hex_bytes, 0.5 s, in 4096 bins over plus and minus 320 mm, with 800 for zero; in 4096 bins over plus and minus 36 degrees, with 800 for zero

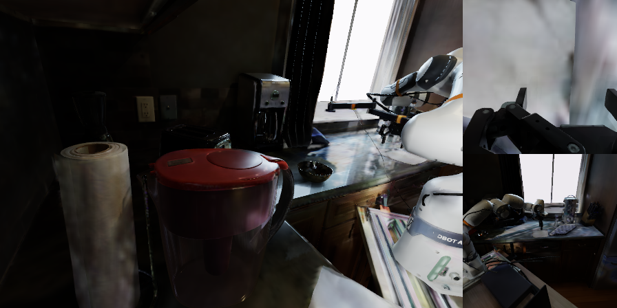R 881 369 1132, 2 100 -2, -52 3 85, 88. Camera 403, 2 37 93, 100 -4 0

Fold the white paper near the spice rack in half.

8038028027F2805804000
